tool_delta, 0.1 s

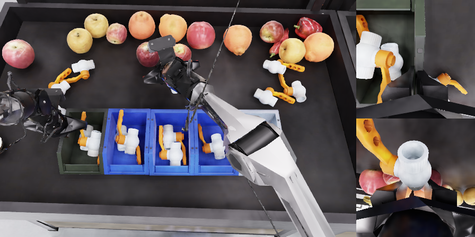R -21 738 564, -9 77 64, -96 11 -27, 28. L -308 775 373, 1 99 14, -100 1 0, 2. Camera 845, 1 88 48, 100 -1 0

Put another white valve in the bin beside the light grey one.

R500485460500508506485 L495501500499498500498
